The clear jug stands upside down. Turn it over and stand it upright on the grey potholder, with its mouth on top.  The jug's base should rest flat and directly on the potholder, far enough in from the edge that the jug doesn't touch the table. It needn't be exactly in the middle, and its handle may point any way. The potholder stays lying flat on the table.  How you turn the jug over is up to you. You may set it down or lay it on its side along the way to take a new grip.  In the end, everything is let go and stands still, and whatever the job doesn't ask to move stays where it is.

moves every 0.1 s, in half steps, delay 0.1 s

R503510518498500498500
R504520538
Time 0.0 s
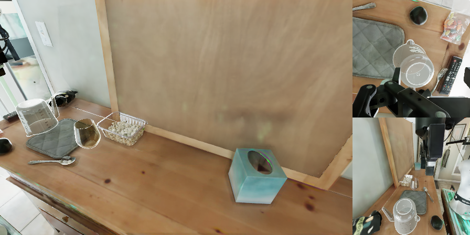C534 R348559387489599501402489517087e355492266

R508534564493500495492
R511542583491500493492
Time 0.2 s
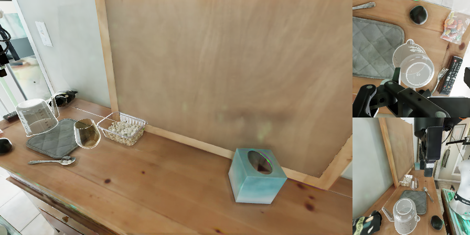C534 R348561389489599501402489517086e355491269

R512542593491502491494
R513542599489504492495
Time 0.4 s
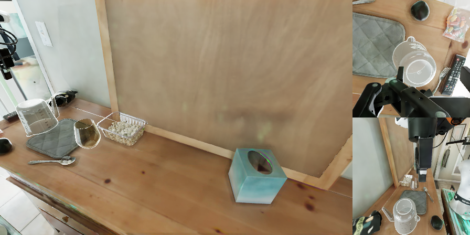C534 R349565395491600499402491516079e356489275

R513542601489504492495
R513540599491504491495
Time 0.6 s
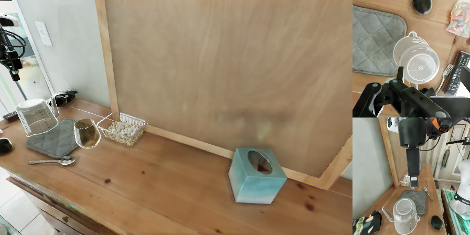C534 R350569400492600496402493517074e357487284

R513542601490504489495
R513544599490504489494
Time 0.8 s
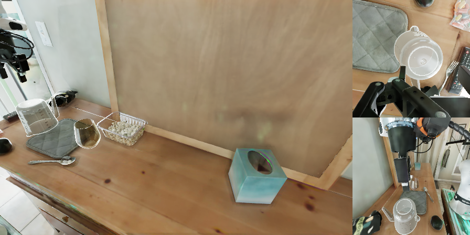C534 R350573406494600494402495517073e359486292

R511544597488504490495
R511548597488504490493
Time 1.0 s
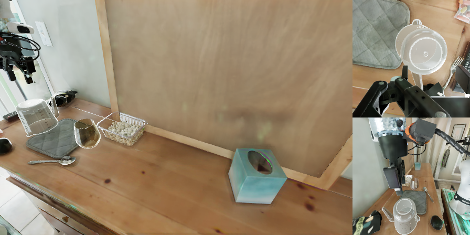C534 R351577412497600491402498517069e360486300

R513552597488504490493
R512554593489504492494
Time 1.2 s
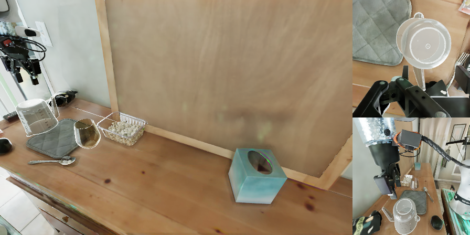C534 R352581418499599488402501518061e362487309

R511552585489504492494
R509544575491504493494
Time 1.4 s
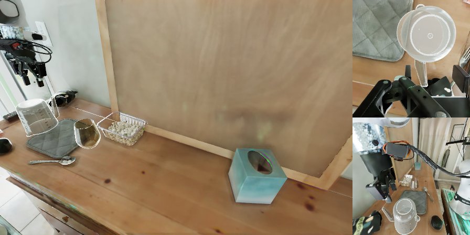C534 R353586423501599485402504518060e364489317

R508536564493504493495
R506526552493504493500
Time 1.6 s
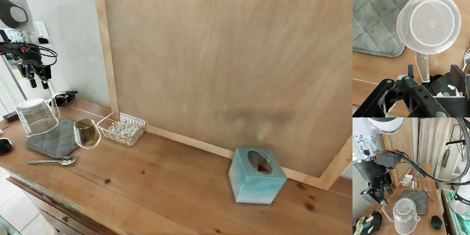C534 R354590427502599483402505518055e365491323

R504516542493504493500
R501510532495504493500
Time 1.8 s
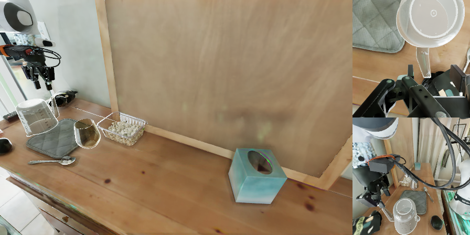C534 R354592430503598482402506518055e366492327

R502506526495504495500
R501506522495502495500
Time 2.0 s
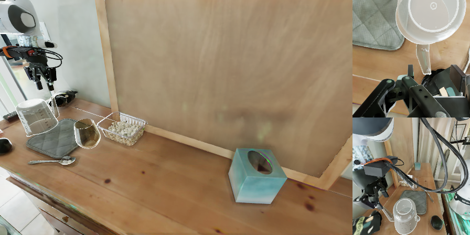C534 R354594432503598482402507519055e367494329

R505504517497502496500
R505506517
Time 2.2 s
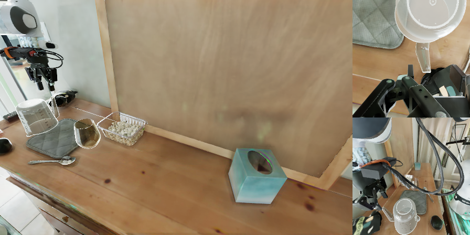C534 R354595433503598481402507518055e367494331

R505506517
R504502516
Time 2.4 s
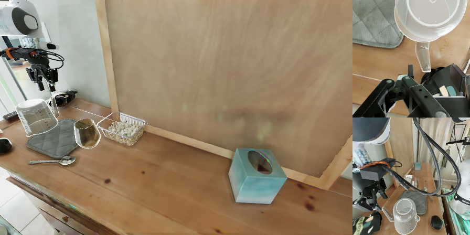C534 R354596433503598481402507518055e367495332

R504498514
R504496514
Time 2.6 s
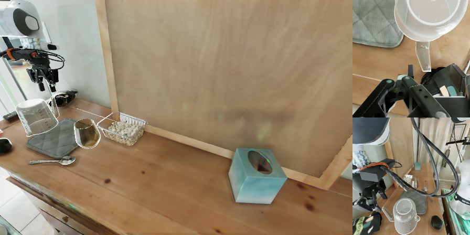C534 R354596434503598481402507518055e367495332

R504494512
R501494508
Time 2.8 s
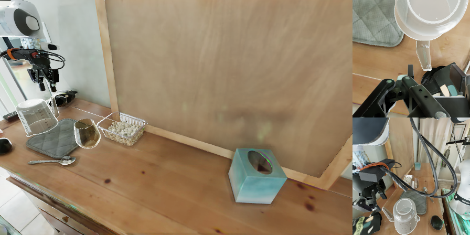C534 R354596434504598481402507519055e367495333

R501496506
R503496504
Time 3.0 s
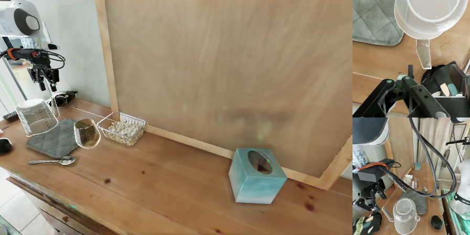C534 R354596435504598481402507519055e367495333

R503496504
R503496504
R503496504
R503496504
R500496502
hold
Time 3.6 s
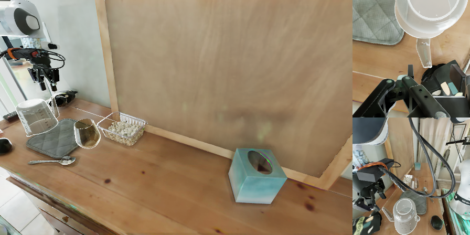C534 R354596435504598481402508519055e367496333

hold
hold
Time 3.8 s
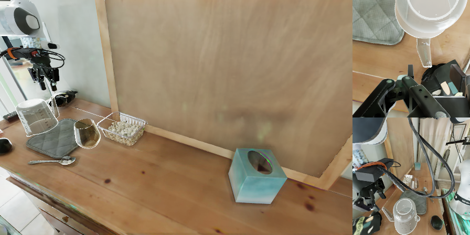C534 R354595435505598481402508519055e367496333

hold
hold
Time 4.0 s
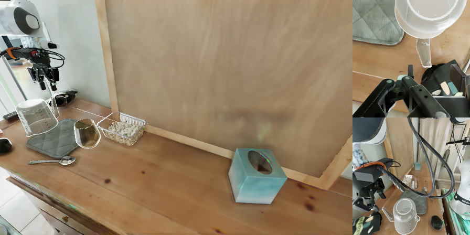C534 R354595435505598481402508519055e367496334

hold
R501516496500502500489
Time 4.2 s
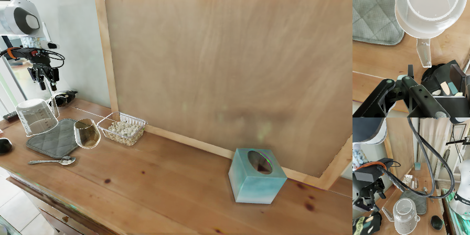C534 R354595435505598481402508519055e367496334

R502532490500502502489
R504560485502502502490
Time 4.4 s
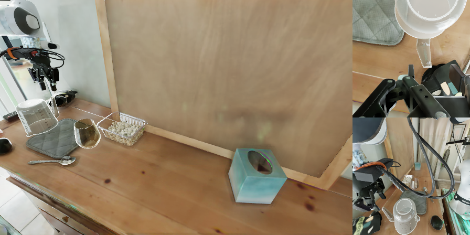C534 R354596435504598480402509520044e367496334

R505584479
R505590479
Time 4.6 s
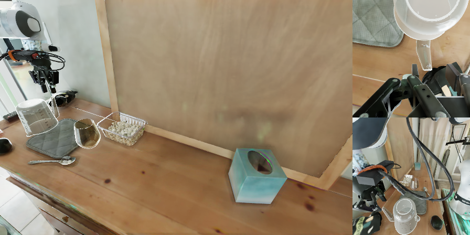C534 R354601434504598480402508520044e368496335

R509586478
R510564484
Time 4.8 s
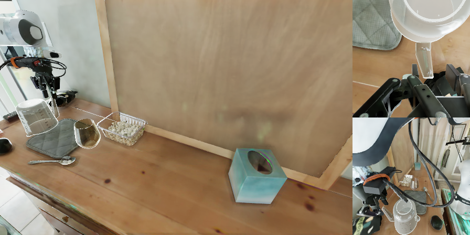C534 R354608433504598479402508520044e368497336

R510546488
R509526493506502501460
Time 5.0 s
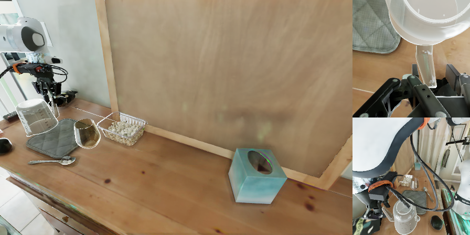C534 R354612432504598479402508520044e368498337

R507514495506502501460
R507506495506502501460
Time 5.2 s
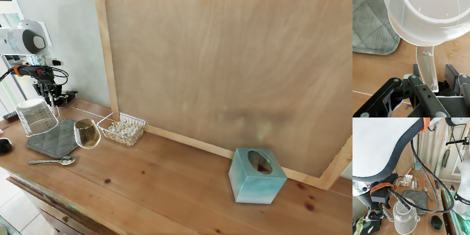C534 R354613432504598479402508520031e368498337

R507506495506502501469
R507506495506500501479
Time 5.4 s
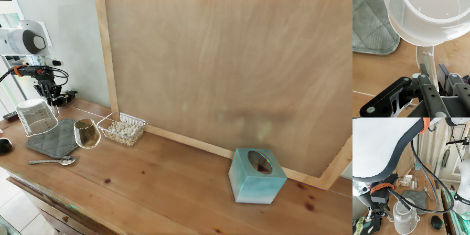C534 R354613432504598479402508520014e368498337

R507506495504500501486
R507504495504500501486
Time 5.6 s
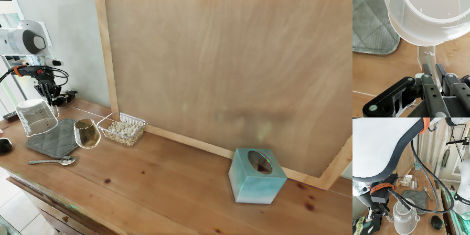C534 R354613432504598479402508520013e368498337

R507504495504500501486
R507504495
R507504495
R507504495
R507504495
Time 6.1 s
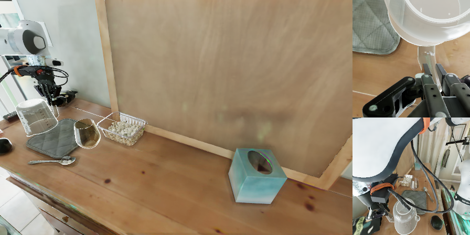C534 R354613432504598479402508520013e368498337

R507484495
R505462495
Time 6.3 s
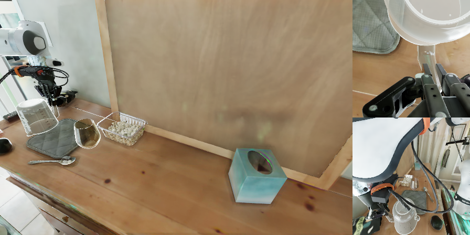C534 R355613432503598481402508521013e368497337

R509428495502508502490
R511398492503514504490
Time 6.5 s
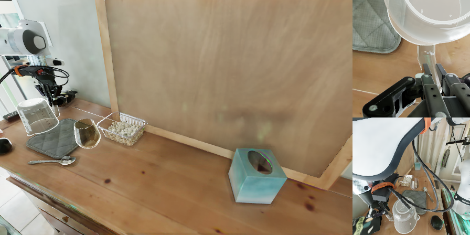C534 R356611433504598482403508521013e368497335

R518398485503526506490
R523408480503538506490
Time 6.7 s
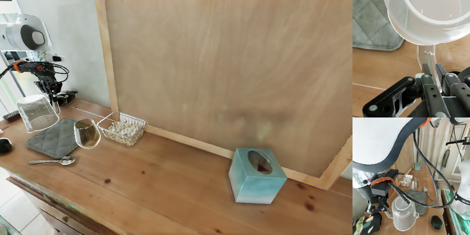C534 R358604433503599484404507526013e368495332

R529432475505544505490
R528454469503546506490
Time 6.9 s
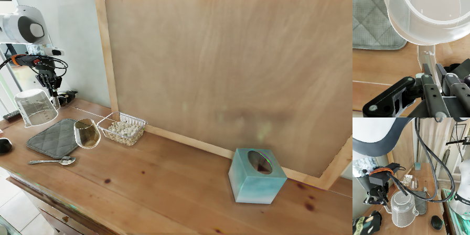C534 R361598433501599486407506536013e368493328

R516472471501534504490
R512478472503532504490
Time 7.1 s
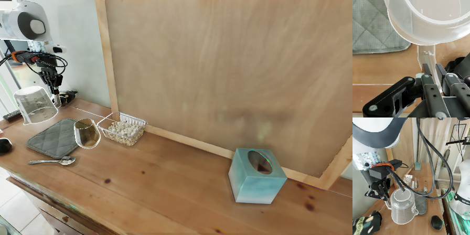C534 R365596431499599487411505545013e368492325

R507482477505530503490
R505482479505530503490
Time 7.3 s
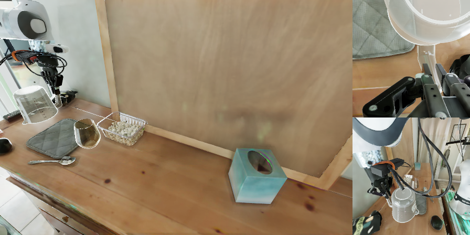C534 R366596429499599488414505551013e368491323

R503482481505524503490
R502482484505522503490
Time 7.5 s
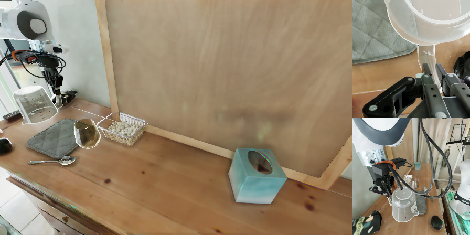C534 R368595428498599489417505556013e368490321

R500482486505520503490
R500484486505520503490
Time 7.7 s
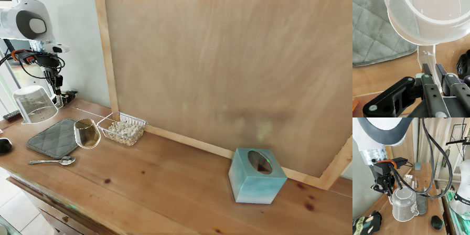C534 R369594427498599490420505560013e368490320

R500484486505518503490
R498484486505516503490
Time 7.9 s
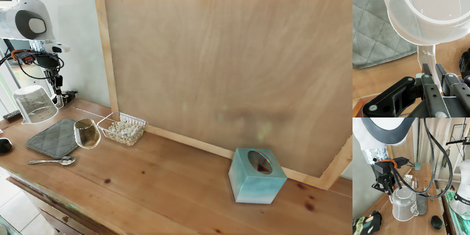C534 R370594427498600491422504563013e367489318

R494486489503512504490
R489488494503508504490
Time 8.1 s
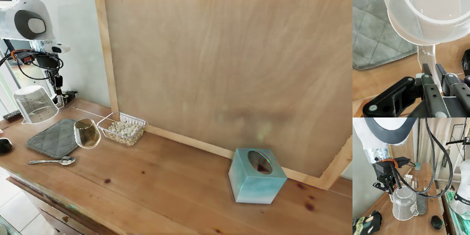C534 R371594426498600492424504565013e367489317

R487490496501506506490
R486490498501504506490
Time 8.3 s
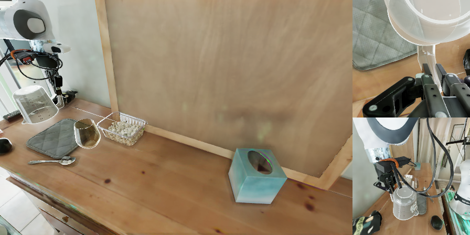C534 R371594426499600492424504565013e367489317

R486490498501504506490
R486490500501504506490
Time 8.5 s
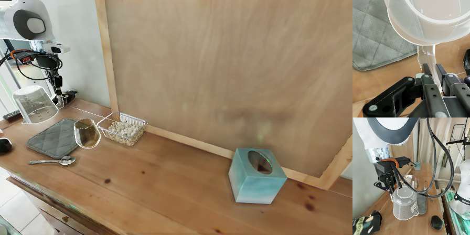C534 R371594426498600492425504566013e367489317

R486490500501504504490
R486490500
R486490500
R486490500
R486490500
R486490500
R488492500
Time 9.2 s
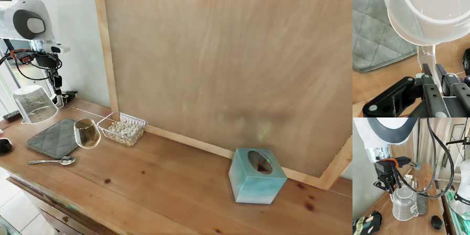C534 R370593426497600492426503567013e367489316

R491494497
R493498497
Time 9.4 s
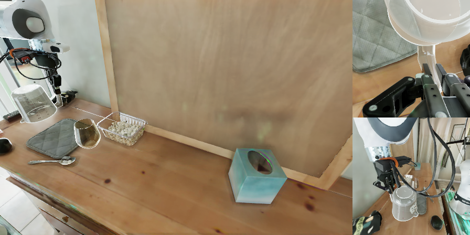C534 R370592426497600493426502567013e367489316

R497500496
hold
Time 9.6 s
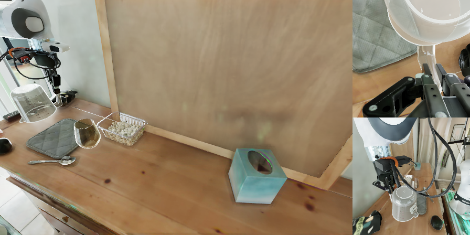C534 R369592426497600493426502567013e367489316

hold
hold
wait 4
